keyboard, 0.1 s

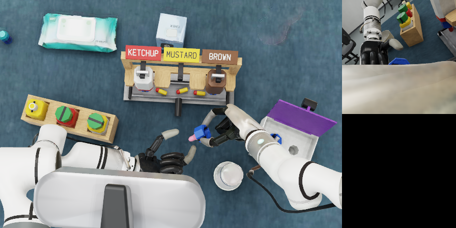R 77 978 135, -94 34 -9, 13 56 82, 35, tips -18 94 121, -34 129 145, -32 81 87, -42 81 67, -56 83 55. L 29 1003 120, 66 -4 75, 64 57 -52, 55, tips -2 87 129, 12 138 147, 18 80 84, 35 78 77, 50 82 63. Camera 1124, 0 98 18, 100 0 0

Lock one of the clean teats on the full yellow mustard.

R> a1 s1 x35 L> f1 s1 x3
